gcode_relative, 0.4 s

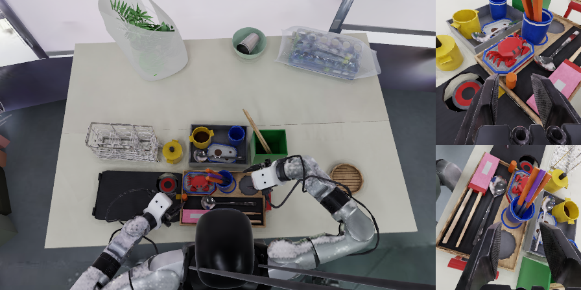R 233 -80 182, 6 73 -68, 91 23 33, 39. L 195 131 109, 60 -62 -50, -72 -70 1, 34. Camera -26 20 1103, 37 -1 -93, -3 -100 0

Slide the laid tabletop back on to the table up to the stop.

T1 G91 G1 X-6.3 Y-19.5 Z-12.3 A-6.8 B-6.7 C12.6 S39.9
